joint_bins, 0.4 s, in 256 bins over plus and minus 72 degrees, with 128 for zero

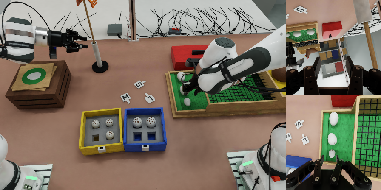R joints 8 -5 27 -156 13 160 21, 362 -274 114, 10 12 -99, 4 -99 -12, 51. L joints 18 19 -25 -117 -81 123 -39, 619 257 269, 20 -91 -36, 97 13 19, 50. Camera -195 7 869, 60 -4 -80, -7 -100 0

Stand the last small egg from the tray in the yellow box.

128 130 127 128 128 130 127 148 112 108 123 122 174 137 107 145
